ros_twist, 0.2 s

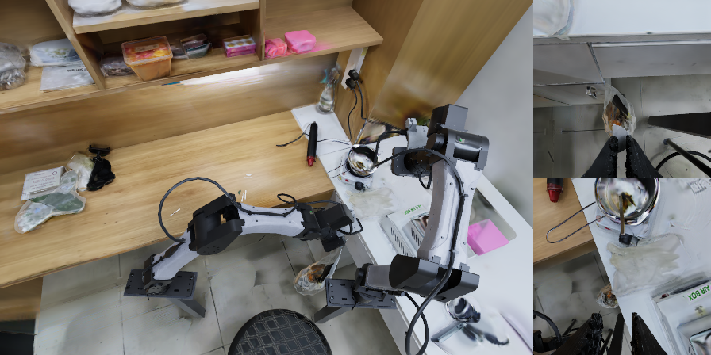R 271 -355 322, 46 1 -89, -2 -100 -3, 20. L 163 -247 61, 17 -56 -81, -95 -30 1, 8. Camera -176 -2 917, 55 0 -84, 4 -100 3

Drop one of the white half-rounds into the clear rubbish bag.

right_twist: {linear: {x: 0.000, y: 0.000, z: 0.000}, angular: {x: 0.00, y: 0.00, z: 0.00}}
right_gripper: {position: 0.020}
left_twist: {linear: {x: 0.000, y: -0.001, z: -0.003}, angular: {x: -0.02, y: 0.02, z: 0.01}}
left_gripper: {position: 0.000}
